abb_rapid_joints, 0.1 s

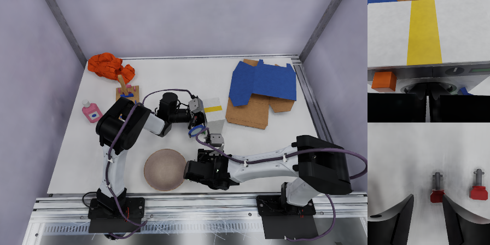R joints 77 95 49 -31 43 75, 152 -32 31, 70 3 -71, -2 -100 -5, 40. L joints -30 121 53 49 52 17, 340 -43 56, 11 -98 -19, -99 -11 -3, 0. Camera -137 47 855, 50 1 -86, -1 -100 -2
T_ROB_R: MoveAbsJ [77.2,94.6,48.7,-31.2,43.0,74.5], vmax, fine, tool0;
T_ROB_R: g_MoveTo 40.4;
T_ROB_L: MoveAbsJ [-30.3,121.2,53.3,48.6,51.8,17.5], vmax, fine, tool0;
T_ROB_L: g_MoveTo 0.0;

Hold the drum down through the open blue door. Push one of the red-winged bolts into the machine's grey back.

T_ROB_R: MoveAbsJ [76.4,96.0,47.3,-30.4,43.4,73.3], vmax, fine, tool0;
T_ROB_L: MoveAbsJ [-30.3,121.4,52.6,46.5,50.2,17.8], vmax, fine, tool0;
